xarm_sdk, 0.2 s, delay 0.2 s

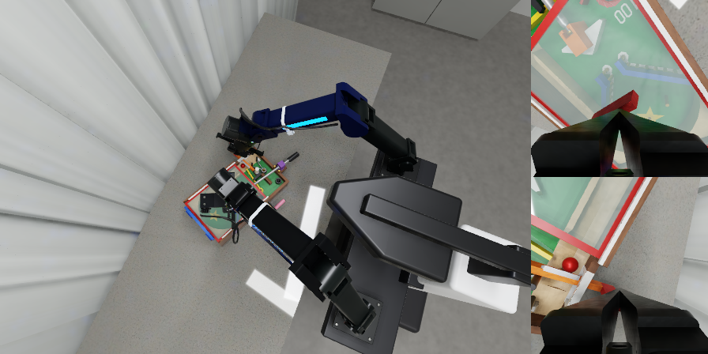R 544 -85 88, 41 13 -90, 90 10 43, 0. L 471 90 123, 30 -1 -96, -41 90 -14, 0. Camera 303 190 962, 11 -26 -96, -92 -39 0
right.set_servo_cartesian([544.1, -85.0, 88.0, 154.7, -4.3, 98.5])
right.set_gripper_position(0)
left.set_servo_cartesian([470.6, 90.1, 122.5, -171.7, 15.2, -153.2])
left.set_gripper_position(0)

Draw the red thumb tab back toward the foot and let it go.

right.set_servo_cartesian([526.6, -133.7, 73.2, 157.9, -1.3, 96.3])
left.set_servo_cartesian([469.9, 89.5, 105.6, -172.2, 14.3, -153.4])
